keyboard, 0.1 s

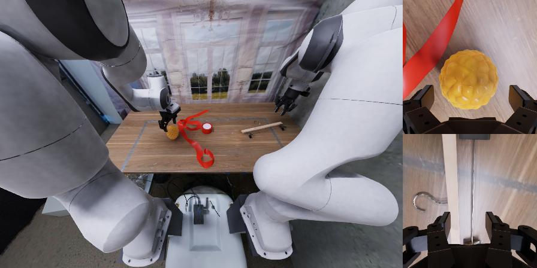R 530 474 641, -21 96 -15, 26 -10 -96, 42. L -219 526 559, 0 100 0, -47 0 -88, 85. Camera 636, -1 73 68, 100 2 0

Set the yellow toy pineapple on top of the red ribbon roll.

R> x1 L> f6
